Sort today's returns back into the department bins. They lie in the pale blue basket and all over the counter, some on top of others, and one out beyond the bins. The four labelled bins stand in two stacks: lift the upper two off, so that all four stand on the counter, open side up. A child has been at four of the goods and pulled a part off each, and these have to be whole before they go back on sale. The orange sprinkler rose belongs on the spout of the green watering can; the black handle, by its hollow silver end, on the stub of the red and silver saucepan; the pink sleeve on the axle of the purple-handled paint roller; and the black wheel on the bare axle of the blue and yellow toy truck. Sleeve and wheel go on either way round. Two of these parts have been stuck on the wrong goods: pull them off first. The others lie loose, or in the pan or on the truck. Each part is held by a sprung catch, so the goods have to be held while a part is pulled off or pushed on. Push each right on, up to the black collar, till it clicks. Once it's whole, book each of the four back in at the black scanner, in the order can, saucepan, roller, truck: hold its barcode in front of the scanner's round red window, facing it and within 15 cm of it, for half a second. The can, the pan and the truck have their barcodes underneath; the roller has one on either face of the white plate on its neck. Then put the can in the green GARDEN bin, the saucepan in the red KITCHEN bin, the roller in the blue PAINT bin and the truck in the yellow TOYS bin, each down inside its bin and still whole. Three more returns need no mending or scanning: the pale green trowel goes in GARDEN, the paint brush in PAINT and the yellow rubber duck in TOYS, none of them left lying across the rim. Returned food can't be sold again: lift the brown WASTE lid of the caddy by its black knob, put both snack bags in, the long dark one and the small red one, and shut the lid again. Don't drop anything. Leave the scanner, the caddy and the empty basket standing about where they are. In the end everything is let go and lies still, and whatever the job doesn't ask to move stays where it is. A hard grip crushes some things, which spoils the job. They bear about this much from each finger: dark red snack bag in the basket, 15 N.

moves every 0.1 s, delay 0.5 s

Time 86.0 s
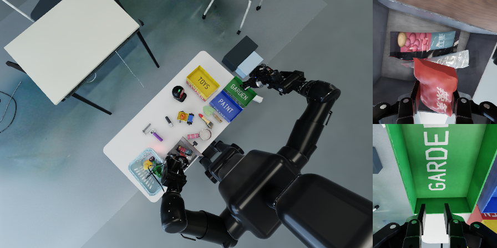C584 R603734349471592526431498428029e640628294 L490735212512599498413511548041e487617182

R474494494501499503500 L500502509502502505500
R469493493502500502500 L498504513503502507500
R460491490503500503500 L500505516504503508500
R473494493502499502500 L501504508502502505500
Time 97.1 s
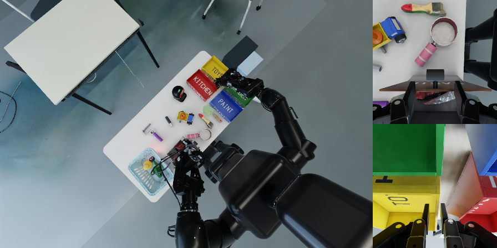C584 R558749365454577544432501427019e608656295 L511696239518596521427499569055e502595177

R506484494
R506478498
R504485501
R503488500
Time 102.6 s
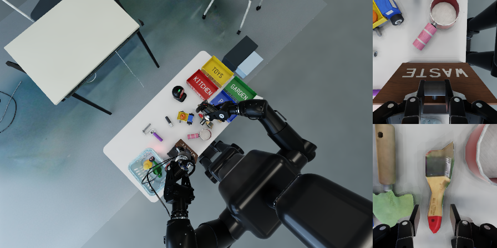C584 R537750285500600499435499424046e578640282 L499702227518596520428499569029e494598169

R498499500 L484516482
L489513486
L491515488
L487522484
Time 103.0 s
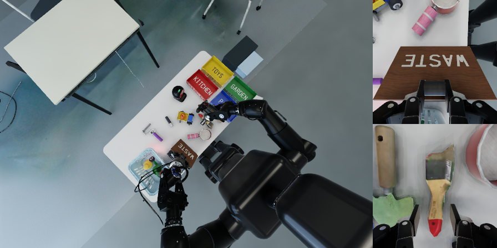C584 R538751285500600498435499424046e577640281 L492705220518596520427499569029e491600163

L490517487e496506504
L492519490e496507508
L490526488499501500490
L493520491
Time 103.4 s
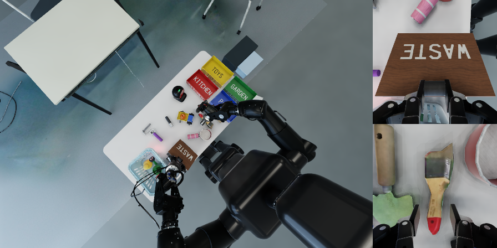C584 R537751285500600499435499424046e577639281 L487710214517596520428499569028e488602160

L495522492
L493529491
L496522492
L499513495
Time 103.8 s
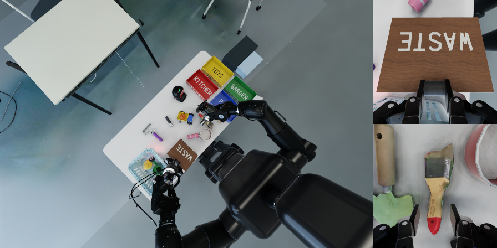C584 R537751285500600499435499424046e577639281 L483718209518596520427499569029e486606161

L500511497
L499513497
L499512497
L500508498499500500520e500503507
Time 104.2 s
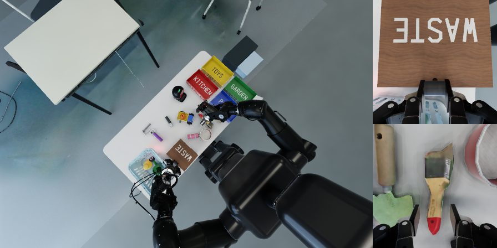C584 R537751285500600499435499424046e577639281 L479727206518596520428499569029e483611163

L501503498499500500520e501500506
L501501499499501500517
hold
hold
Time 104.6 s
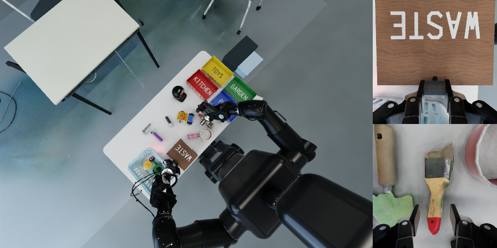C584 R537751285500600499435499424046e577639281 L479731205518596520427499569029e481614165

hold
hold
hold
hold
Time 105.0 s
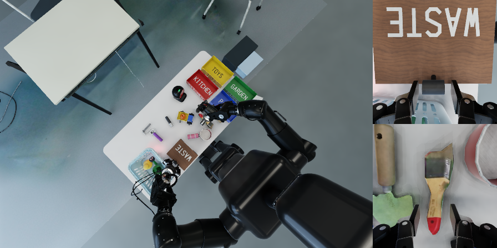C584 R537751285500600499435499424046e577639281 L479733204518597519428500569046e481615166

L499491500
L499484499
L498482499
L498489499
L498491499
L499491498
L499491498
L499492498
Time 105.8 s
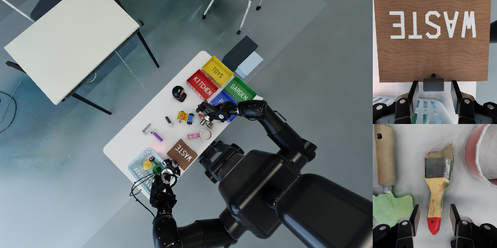C584 R537751285500600499435499424046e577639281 L479729204518597519428500570046e482613165

L499493498e506491502
L499493499e506491504
L500493500
L501495500
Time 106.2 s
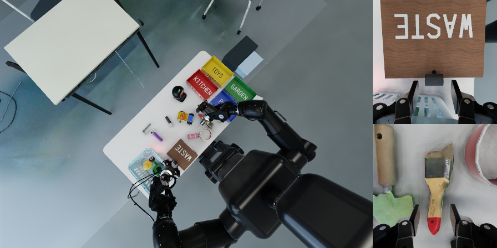C584 R537751285500600499435499424046e577639281 L478725204518597519428500569046e483610163

L501498499
hold
hold
hold
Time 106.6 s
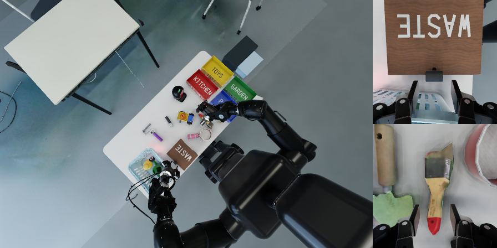C584 R537751285500600499435499424046e577639281 L478722204518597519428500569046e485607164

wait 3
R500503500
R500506501
R501509501
R502509500
R502509499499501500500
R501508500
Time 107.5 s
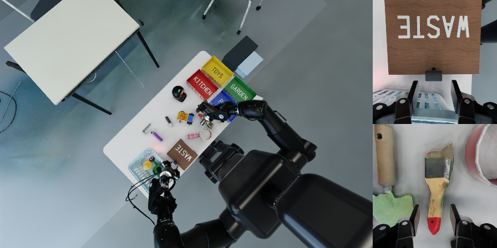C584 R537751285500600499435499424046e577640281 L478721204518597519428500569046e485607163

R501509501
R501509500
R502509499
R502509499500501499500
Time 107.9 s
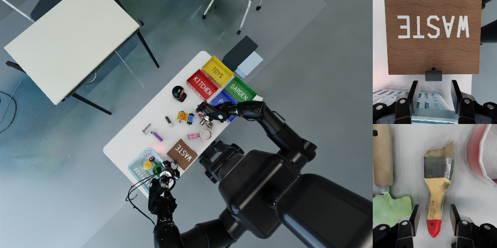C584 R537753285500600498435498424046e576642280 L478721203518597519428500569046e485607163

R502509500
R502509500
R502507500
R502505499
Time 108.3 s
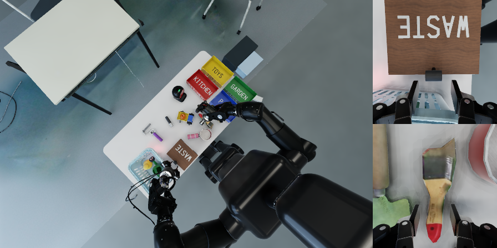C584 R537756285499600498435498424046e576644280 L478721203518597519428500569046e485607163

R501504499
R501504500
R501504500
R502504500
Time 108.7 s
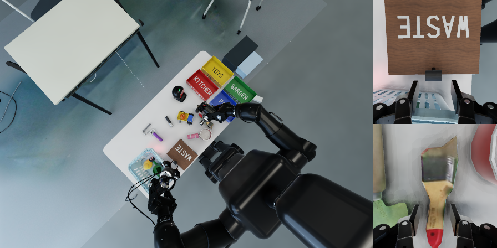C584 R537759286500600498434498425046e576647279 L478721203518597519428500569046e485607163

R502504500e504506503
R502504500e504506503
R502505500
R502505501
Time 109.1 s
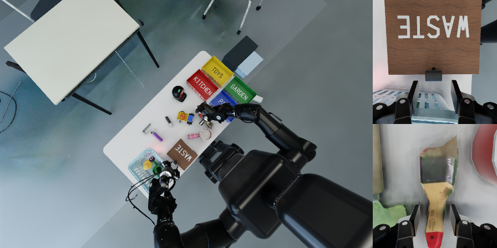C584 R537760285500600498434498425046e576648279 L478721203518597519428500569046e485607163

R500500500
R500500500
R500499500
hold
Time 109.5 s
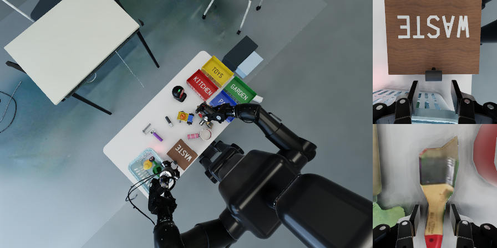C584 R537761285500600498434498425046e576650279 L478721203518597519428500569046e485607163

R501495499
R502490499500500501500
R501491501500501501460
R500496502500501501460
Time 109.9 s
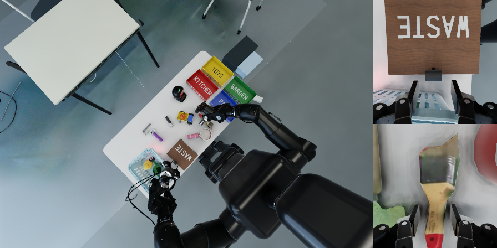C584 R537761286500600498434499425047e576650279 L478721203518597519428500569046e485607163

R500499501500500501466
R500500500500500500476
R500499501500500500476
R499500501500500500476
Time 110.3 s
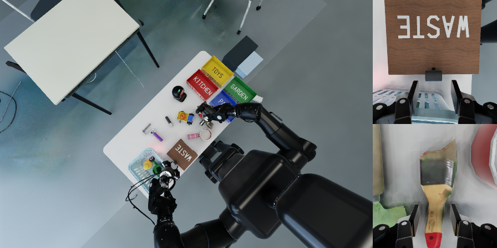C584 R537759285500600498434498425041e577648280 L478721203518597519428500569046e485607163

R500490500
R500480500
R499474502
R498473503
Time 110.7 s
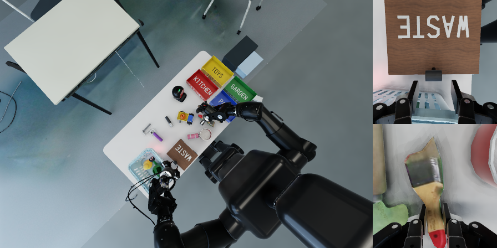C584 R537758285499600498434498425025e577646281 L478721203518597519428500569046e485607163

R499483502
R499493502
hold
hold
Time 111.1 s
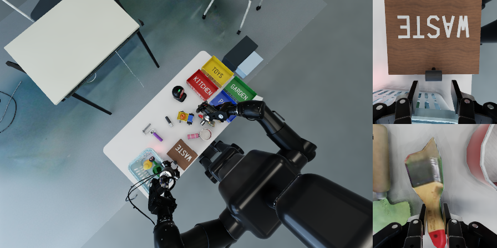C584 R538753285500600497434498425026e578643281 L478721203518597519428500569046e485607163

hold
R512493507500504500490
R523485513499507499490
R528480519499508499490
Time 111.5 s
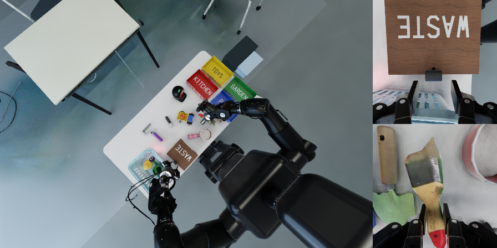C584 R537748285499600498434498425026e579638283 L478721203518597519428500569046e485607163

R518486515500505500490e509479503
R519488514500506500490e507479501
R523485515501506499490
R529483519500508499490
R519489514500506500490
R521491513500506500490
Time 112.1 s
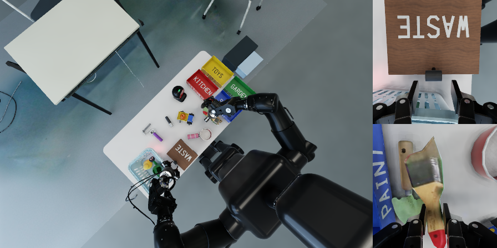C584 R545743289500600496428497430026e585632286 L478721203518597519428500569046e485607163

R527491514500508500490e515484502
R532490520501510500490e519483503
R519492513501506500490
R520495512500506501490
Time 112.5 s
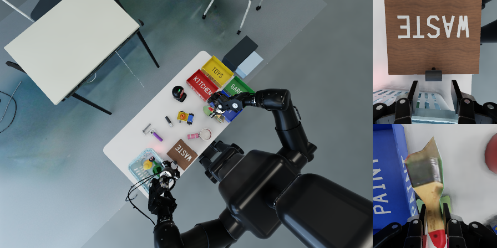C584 R554738295501600496422498437026e590624288 L478721203518597519428500569046e485607163

R528496515500508501490
R535496519501510500490
R522497512500507501490
R522502511500507501490
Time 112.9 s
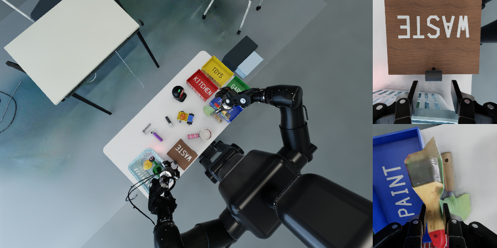C584 R565735300501600496416498445025e597619290 L478721203518597519428500569046e485607163

R527507514501508501490
R532509515501509500490
R522516509500506500490
R513523505500503500490
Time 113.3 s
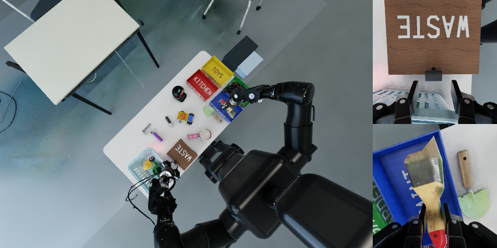C584 R575733305499600497411498454025e605617292 L478721203518597519428500569046e485607163

R508528501
R504530498
R502532497
R502533497
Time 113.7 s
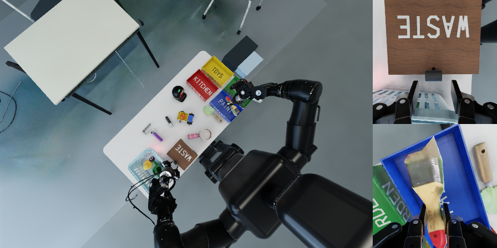C584 R584735311497600498407497463025e611618294 L478721203518597519428500569047e485607163

R502525497
R502517497
R501508499500500500516
R500503499500500500516
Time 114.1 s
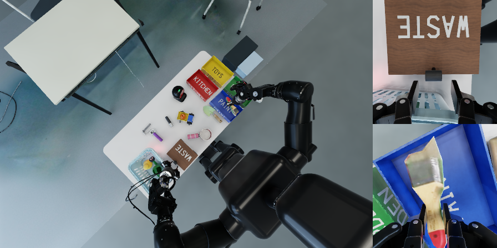C584 R586746312497600499406497465025e610625296 L478721203518597519428500569047e485607163

R500501499499500500514
hold
hold
hold
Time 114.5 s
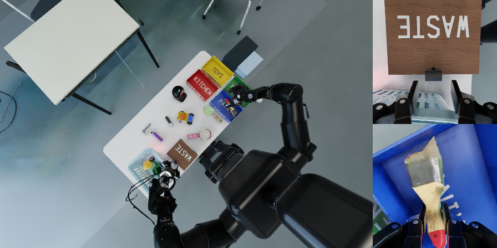C584 R587754312497600498406497465026e607632296 L478721203518597519428500569047e485607163

hold
R500486499
R500471500
R499461504
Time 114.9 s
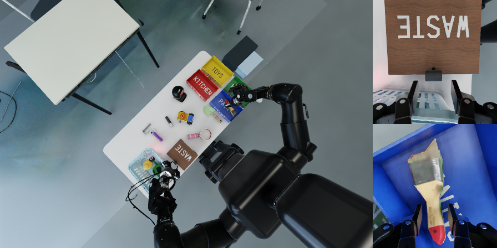C584 R587754312497600498406497465040e607632296 L478721203518597519428500569047e485607163

R499460504
R499475504
R499490504
R502499501
R502499501
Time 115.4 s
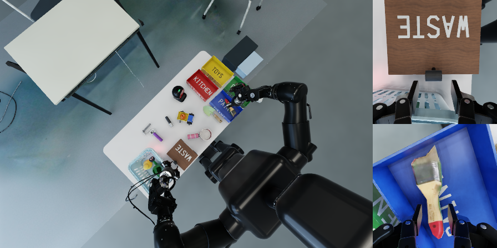C584 R587748310498600497406497465040e609628296 L478721203518597519428500569047e485607163

R502499501
hold
hold
hold
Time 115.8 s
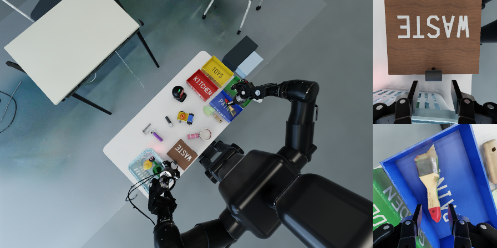C584 R586740311497600497406496465040e612621295 L478721203518597519428500569047e485607163

R492500487499504500493
R484500474497509500493
R478500467495509501495
R478499469496509501500
R479499468496509500500
R478499467496508500500
